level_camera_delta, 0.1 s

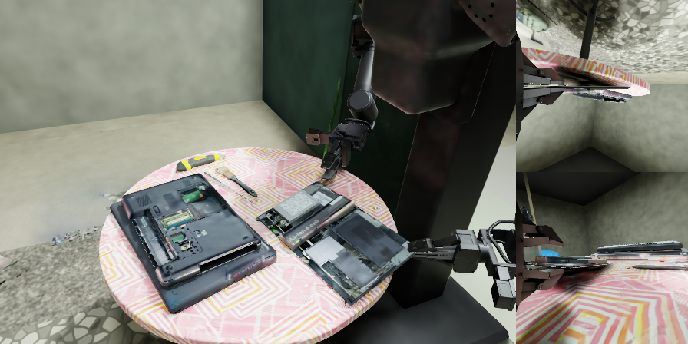R 195 570 905, -50 17 -85, 16 98 10, 36. L 348 594 618, -97 14 19, -16 -98 -10, 4. Camera 636, 0 54 84, 100 0 0

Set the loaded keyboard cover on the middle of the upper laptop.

R497513493500500500492 L500500500500500500496
